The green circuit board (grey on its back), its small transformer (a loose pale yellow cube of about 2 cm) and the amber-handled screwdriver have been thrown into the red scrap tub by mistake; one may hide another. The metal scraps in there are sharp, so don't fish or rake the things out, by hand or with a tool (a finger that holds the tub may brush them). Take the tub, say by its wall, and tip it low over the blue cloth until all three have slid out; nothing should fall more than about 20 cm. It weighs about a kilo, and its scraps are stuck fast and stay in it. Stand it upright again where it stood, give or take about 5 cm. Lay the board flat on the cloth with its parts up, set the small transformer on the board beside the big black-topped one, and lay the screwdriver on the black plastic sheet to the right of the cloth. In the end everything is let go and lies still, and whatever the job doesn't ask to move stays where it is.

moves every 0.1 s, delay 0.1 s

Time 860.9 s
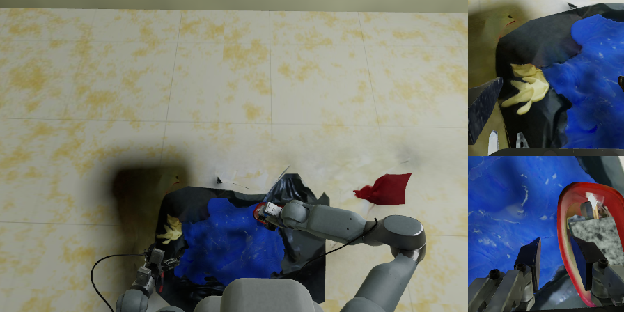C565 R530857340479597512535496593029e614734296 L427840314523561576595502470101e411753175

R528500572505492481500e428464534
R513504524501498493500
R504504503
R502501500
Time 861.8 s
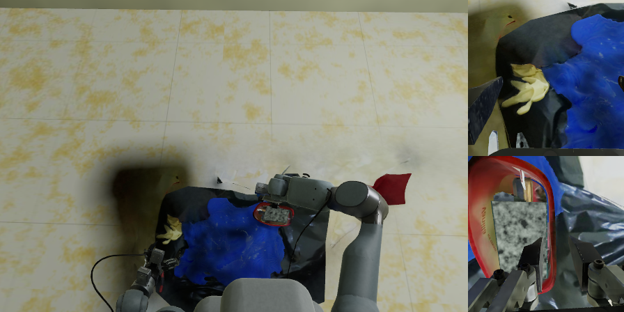C565 R539860362502599512522488597026e586719316 L427840314523561576595502470101e411753175

R503531504500499499490e481517502
R504530502500499500487e482517501
R505525504500500499492
R504520504500501499494
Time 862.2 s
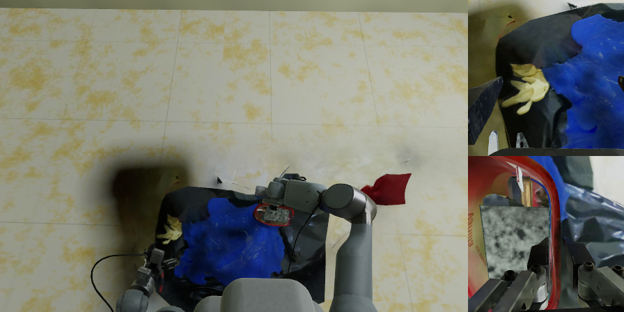C565 R539871362502599512520488597013e580725317 L427840314523561576595502470101e411753175

R500516503
R502510502
R502506501
R501503501500500500491
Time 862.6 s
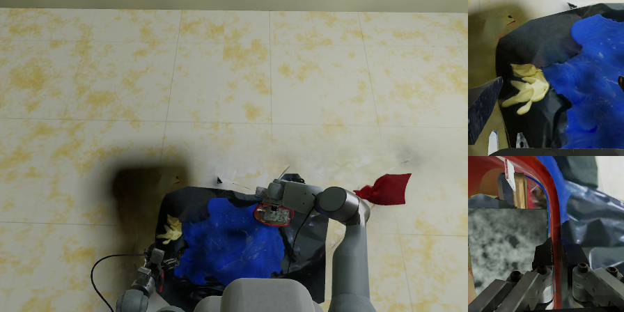C565 R540876363502599512521488597008e578730316 L427840314523561576595502470101e411753175

R500502500500500500491
R501501501500500500494
R501501501501500500494
R501501501501500500494
